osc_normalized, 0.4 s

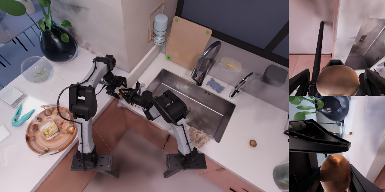R 378 104 107, 48 88 -2, 5 -4 -100, 36. L 379 105 106, -15 -40 -90, 88 -46 6, 81. Camera -135 -20 968, 49 -1 -87, -1 -100 1

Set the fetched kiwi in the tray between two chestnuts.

[0.002, 0.002, 0.001, 0.003, 0.008, -0.001, 0.48, 0.002, -0.001, 0.000, 0.000, 0.000, 0.000, 0.19]
